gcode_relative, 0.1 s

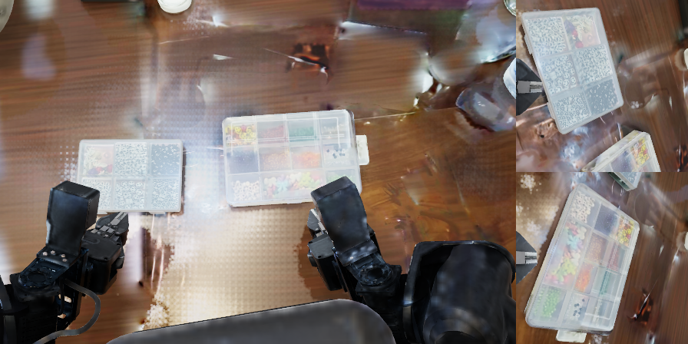R 272 -109 70, 62 17 -77, 27 -96 0, 0. L 308 175 69, 56 -28 -78, -45 -89 0, 0. Camera 145 -23 867, 26 -1 -97, -14 -99 -2

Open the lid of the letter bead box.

T1 G91 G1 X0.1 Y0.5 Z-0.7 A0.0 B0.0 C0.0 S0.3
T2 G91 G1 X-1.1 Y0.7 Z-0.1 A-0.1 B0.1 C0.1 S0.0
